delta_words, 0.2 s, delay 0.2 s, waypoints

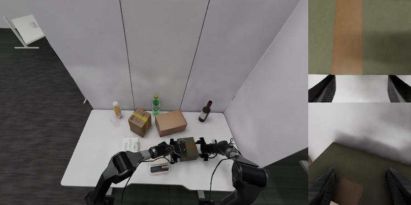R 304 901 367, -42 84 34, 11 42 -90, 60. L 169 893 352, 47 83 28, 12 25 -96, 61. Camera 956, 1 75 66, 100 -1 0

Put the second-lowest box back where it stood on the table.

R right 4 up 1 away 4 tipright 1 L left 1 tipaway 1 tipright 1 close 1
